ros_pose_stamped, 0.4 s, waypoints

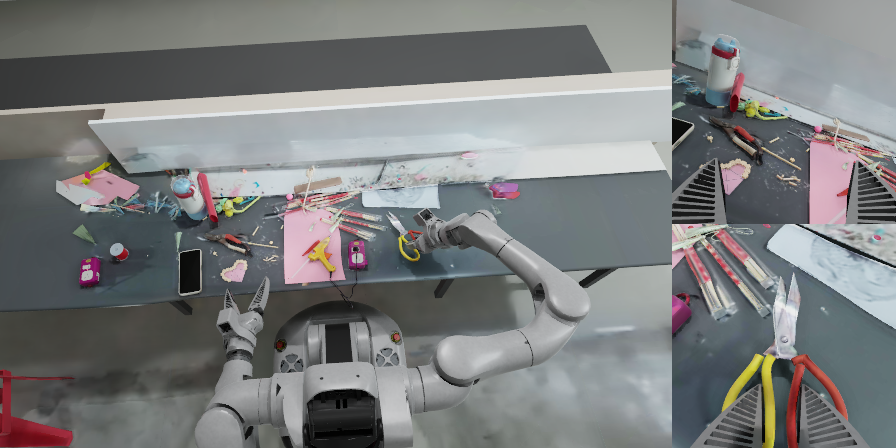R 523 -293 61, 35 22 -91, 52 -85 0, 34. L 357 261 181, 93 1 -36, 13 -94 30, 119. Camera -81 0 1358, 47 -2 -88, -7 -100 -2
right_pose: {position: {x: 0.5227, y: -0.2931, z: 0.0607}, orientation: {x: -0.940, y: -0.267, z: -0.204, w: 0.057}}
right_gripper: {position: 0.0337}
left_pose: {position: {x: 0.3567, y: 0.2613, z: 0.1812}, orientation: {x: 0.812, y: 0.140, z: 0.559, w: 0.090}}
left_gripper: {position: 0.1188}

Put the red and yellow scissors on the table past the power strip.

right_pose: {position: {x: 0.5214, y: -0.3027, z: 0.0209}, orientation: {x: -0.942, y: -0.265, z: -0.199, w: 0.055}}
right_gripper: {position: 0.0232}
left_gripper: {position: 0.1187}
